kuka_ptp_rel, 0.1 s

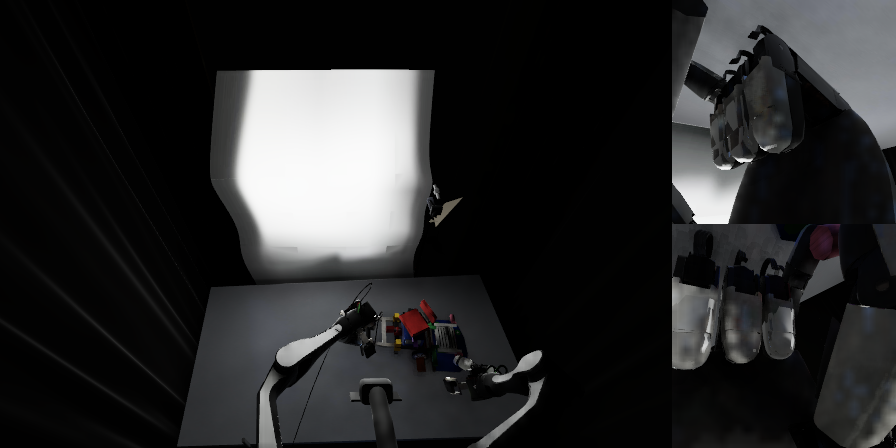R joints -74 -50 55 125 43 -32, 382 -383 41, 90 21 -39, 9 77 63, 14, tips 31 95 74, 33 54 78, 25 75 10, 40 75 -2, 55 74 -17. L joints 14 -114 109 -156 -84 106, 507 -71 74, 64 -58 -50, 9 70 -71, 16, tips 35 -94 68, 35 -51 70, 16 -73 11, 31 -72 -3, 44 -72 -18. Camera -56 55 1193, 70 -2 -71, -4 -100 -2

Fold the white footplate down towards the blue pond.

R: PTP_REL {A1 0.00, A2 -0.03, A3 0.05, A4 0.00, A5 0.00, A6 -0.05}
R: GRIP(0.0)
L: GRIP(0.0)
